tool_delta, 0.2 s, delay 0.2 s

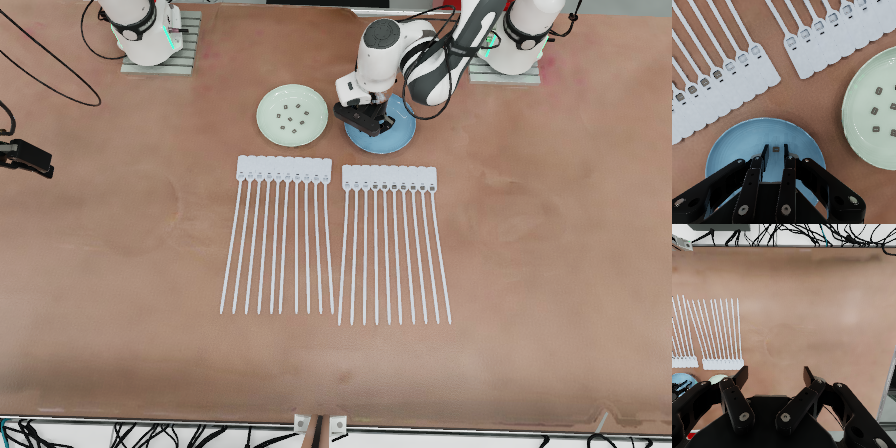R -497 614 289, 0 100 9, -100 -1 5, 89. L 99 993 601, -1 100 -1, -85 -1 52, 28. Camera 1022, 1 95 31, 100 -1 0

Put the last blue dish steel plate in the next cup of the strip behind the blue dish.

L494499509500501503499
